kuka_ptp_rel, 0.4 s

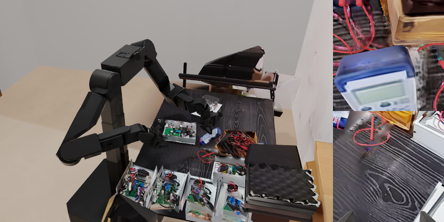R joints 1 59 26 -131 -49 -2 41, 417 -183 239, 55 56 -62, 71 -70 0, 49. L joints 23 -19 -38 97 17 42 -81, 570 164 123, 45 3 -89, 7 -100 0, 79. Torso joints 40. Base. Camera 883 -1284 1244, -32 76 -56, 92 38 0

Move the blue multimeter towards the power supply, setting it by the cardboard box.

R: GRIP(50.3)
L: PTP_REL {A1 -2.32, A2 -1.16, A3 -5.40, A4 9.01, A5 -5.99, A6 7.11, A7 0.58}
L: GRIP(79.6)
